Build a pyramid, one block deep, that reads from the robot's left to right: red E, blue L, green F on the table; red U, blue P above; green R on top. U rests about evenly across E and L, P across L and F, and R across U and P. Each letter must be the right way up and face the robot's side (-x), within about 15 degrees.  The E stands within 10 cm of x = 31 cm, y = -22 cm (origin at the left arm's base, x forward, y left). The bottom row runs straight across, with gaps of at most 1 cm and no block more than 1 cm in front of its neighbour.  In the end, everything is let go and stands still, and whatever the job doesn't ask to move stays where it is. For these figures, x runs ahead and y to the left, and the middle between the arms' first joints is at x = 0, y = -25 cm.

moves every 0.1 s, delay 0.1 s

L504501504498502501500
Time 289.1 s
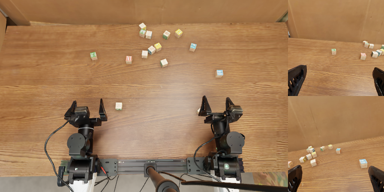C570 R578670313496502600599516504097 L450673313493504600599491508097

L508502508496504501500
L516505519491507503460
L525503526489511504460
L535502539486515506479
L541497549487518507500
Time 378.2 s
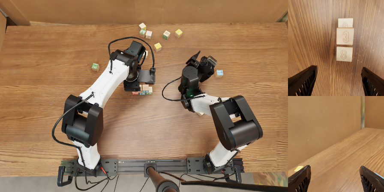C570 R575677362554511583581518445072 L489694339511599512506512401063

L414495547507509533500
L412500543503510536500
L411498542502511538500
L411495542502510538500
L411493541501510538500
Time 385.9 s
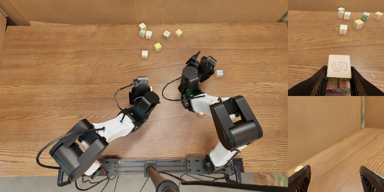C570 R575677362554511583581518445072 L503695339497544590600494506029

L502497501500501499490
L502497501
L502497501501501499504
L502497502
L502497501
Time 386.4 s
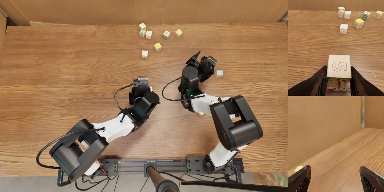C570 R575677362554511583581518445072 L503696339497544590600494506029

L502497501500501499490
L502498501
L502497501501500499504
L501497501
L500497501501500500490
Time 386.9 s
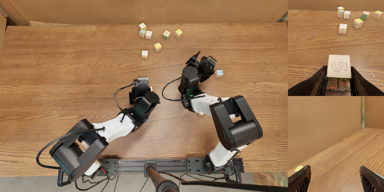C570 R575677362554511583581518445072 L503695339498544590600494505029

L500498501
L500498501500500500504
L501502499
L501507497498500501490
L500513496497500502490
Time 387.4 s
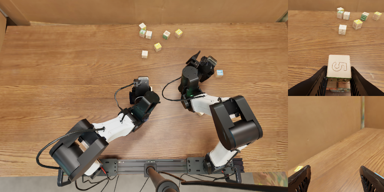C570 R575677362554511583581518445072 L504695339498543590600493505029

L500517494496500503504
L499519494495500503500
L498520495495500503490
L498518496496499503490
L498516496496499502504
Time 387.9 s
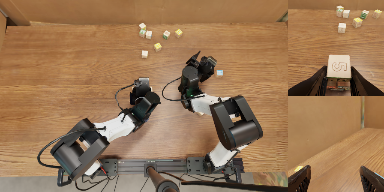C570 R575677362554511583581518445072 L504697339498545589600494505029

L498515496496499502500
L498513496497500502490
L498512496497500502490
L498512496497500502504
L498511497497500502500
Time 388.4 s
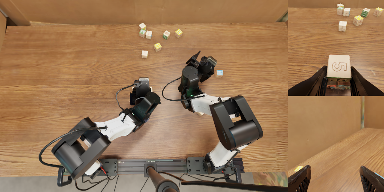C570 R575677362554511583581518445072 L504698338498546589600495505029

L498509497498500501490
L499506498
L499503498499500500504
L499503498
L499502498499500501490
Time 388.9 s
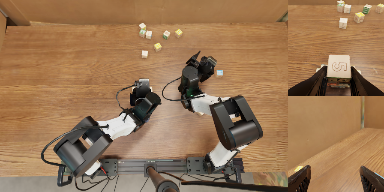C570 R575677362554511583581519445072 L504700338497547588600495506029

L499502498
L499502499500500501504
hold
L499501499500500500490
hold
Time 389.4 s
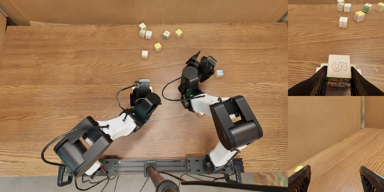C570 R575677362554511583581519445072 L504700338497548588600496505029

L499500500500500500504
hold
L500499500500500500490
L500499500500500500540
L500499501501500500540
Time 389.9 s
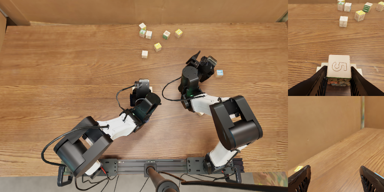C570 R575677362554511583581519445072 L503701337497548588600496505045

L500499500501500500527
L499499500500500500505
L499492500501500499500
L500484501503500497500
L501467502507500494500
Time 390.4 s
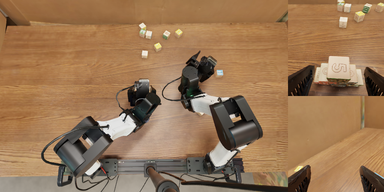C570 R575677362554511583581519445072 L504700338497547588600495505072

L501452502510500490500
L493454505509497491500
L483465507507494493500
L462480513504489496500
L441486521503483497500
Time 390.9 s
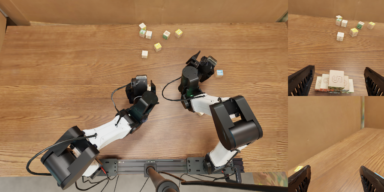C570 R575677362554511583581519445072 L501686340498539592599486508072

L427492524501479498500
L424496524501478499500
L431498521501480499500
L439499519501482500500
L457499514501487500500
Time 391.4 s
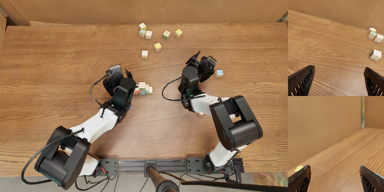C570 R575677362554511583581519445072 L468686350469538587591485539072

L471500512500491500500
L485495509502495500500
L493493508502497499500
L497491508503499499500
L497491508503499499500
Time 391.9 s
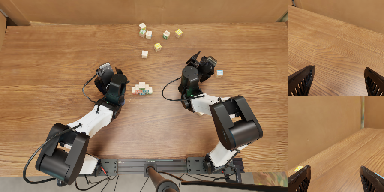C570 R575677362554511583581519445072 L463688351465539585589486543072

L497491507
L498492507
L500493507
L501494505
L501497503
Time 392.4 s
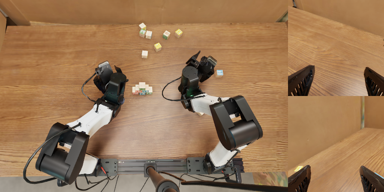C570 R575677362554511583581519445072 L463686353464538585589485544072

hold
hold
hold
hold
hold
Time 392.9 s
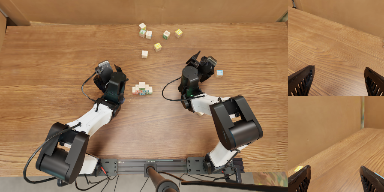C570 R575677362554511583581519445072 L463686353464537586589484544072

hold
hold
hold
hold
hold
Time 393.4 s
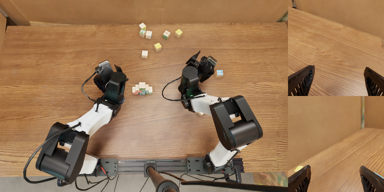C570 R575677362554511583581519445072 L463686353465537586589484544072

hold
hold
hold
hold
hold
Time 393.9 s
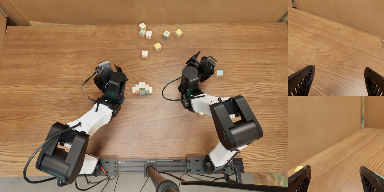C570 R575677362554511583581519445072 L463686353465537586589484544072

done
